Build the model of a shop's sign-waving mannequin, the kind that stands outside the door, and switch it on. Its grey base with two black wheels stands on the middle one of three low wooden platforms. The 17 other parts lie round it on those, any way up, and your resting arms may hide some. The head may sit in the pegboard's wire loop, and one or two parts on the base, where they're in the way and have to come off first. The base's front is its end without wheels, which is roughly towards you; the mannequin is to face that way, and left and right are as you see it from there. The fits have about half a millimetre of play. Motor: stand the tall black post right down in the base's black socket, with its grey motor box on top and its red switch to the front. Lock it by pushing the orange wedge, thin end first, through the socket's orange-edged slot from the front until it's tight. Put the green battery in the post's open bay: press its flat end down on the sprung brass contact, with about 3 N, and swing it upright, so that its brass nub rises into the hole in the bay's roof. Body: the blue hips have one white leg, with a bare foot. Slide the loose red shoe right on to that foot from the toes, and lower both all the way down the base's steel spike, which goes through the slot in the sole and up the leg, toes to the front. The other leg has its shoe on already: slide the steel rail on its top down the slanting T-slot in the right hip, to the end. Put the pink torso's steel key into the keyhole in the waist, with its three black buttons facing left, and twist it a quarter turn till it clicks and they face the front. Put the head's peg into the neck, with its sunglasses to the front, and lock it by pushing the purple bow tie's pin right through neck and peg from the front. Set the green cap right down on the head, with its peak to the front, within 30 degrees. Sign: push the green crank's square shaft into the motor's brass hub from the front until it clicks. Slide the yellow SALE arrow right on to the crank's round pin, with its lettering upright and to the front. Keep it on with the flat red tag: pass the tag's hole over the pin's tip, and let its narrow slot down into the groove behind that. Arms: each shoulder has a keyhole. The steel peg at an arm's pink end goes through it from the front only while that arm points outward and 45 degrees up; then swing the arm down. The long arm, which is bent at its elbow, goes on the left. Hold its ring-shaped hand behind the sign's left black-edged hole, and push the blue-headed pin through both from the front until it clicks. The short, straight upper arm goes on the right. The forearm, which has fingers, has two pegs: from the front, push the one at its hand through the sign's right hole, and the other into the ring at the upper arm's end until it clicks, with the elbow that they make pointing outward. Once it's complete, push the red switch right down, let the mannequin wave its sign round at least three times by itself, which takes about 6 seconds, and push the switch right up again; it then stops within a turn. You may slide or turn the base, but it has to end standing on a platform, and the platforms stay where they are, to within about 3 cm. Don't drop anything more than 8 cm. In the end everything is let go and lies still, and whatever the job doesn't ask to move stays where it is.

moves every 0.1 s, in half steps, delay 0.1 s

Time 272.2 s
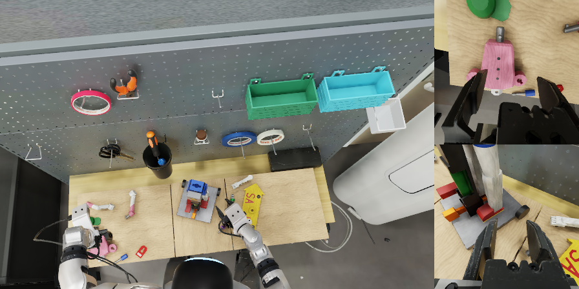C569 R502789306444542572579502561037e542750236 L400794274501600503597498525067e414723242

L479498490496492505500
L485494501501494502500
L488492504
L488492506504496503500
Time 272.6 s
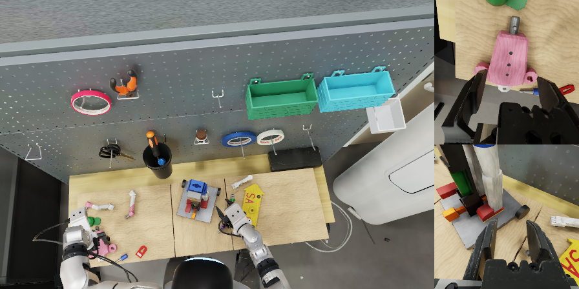C569 R502789306444542572579502561037e542750236 L399795272501600500597499526067e414724243

L487492505504496503500
L486490507504494503500
L485490506504494503500
L485490506504494503500
L486490507505494504500
L486490507505494504500
L486490507504494503500
